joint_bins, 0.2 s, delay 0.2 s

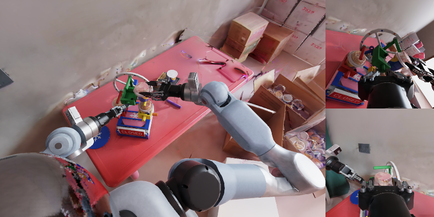R joints -115 36 93 124 66 -21 -35, 413 -320 313, 79 56 -24, 58 -81 0, 54. L joints -6 -63 41 -115 -127 14 -39, 421 -229 253, 31 -86 -41, -49 -51 71, 16. Camera -22 -100 883, 44 -33 -83, -59 -81 0

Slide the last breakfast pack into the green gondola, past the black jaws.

130 124 123 128 129 130 134 35 128 128 128 128 128 128 128 0
